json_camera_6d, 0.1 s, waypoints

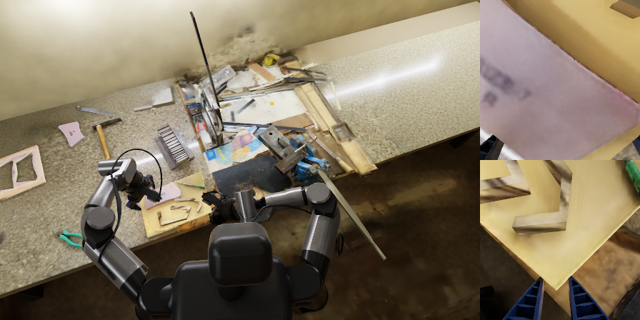R -123 229 1278, -55 20 81, 43 -77 47, 21. L -419 174 1309, 14 53 83, -43 79 -43, 101. Camera 1255, -1 -52 -86
{"right": {"position": [-0.123, 0.229, 1.278], "rotation": [-0.721, -0.605, -0.339, 0.426, -0.772, 0.472], "gripper": 0.021}, "left": {"position": [-0.419, 0.174, 1.309], "rotation": [0.891, 0.297, -0.344, -0.431, 0.792, -0.432], "gripper": 0.101}}

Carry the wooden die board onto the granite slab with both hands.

{"right": {"position": [-0.155, 0.226, 1.262], "rotation": [-0.700, -0.598, -0.390, 0.400, -0.781, 0.479], "gripper": 0.017}, "left": {"position": [-0.412, 0.176, 1.306], "rotation": [0.881, 0.274, -0.384, -0.431, 0.799, -0.418], "gripper": 0.101}}
